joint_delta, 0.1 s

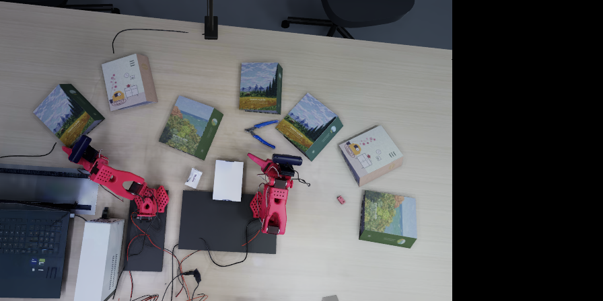R joints 5 -96 87 70 69, 126 -197 38, 48 -5 -88, -41 -89 -18, 115. L joints -66 39 29 -46 8, 131 484 22, 36 85 -38, -6 -39 -92, 20. Camera -3 -5 945, 17 -4 -98, 6 -100 5

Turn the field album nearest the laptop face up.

L505501471531494499
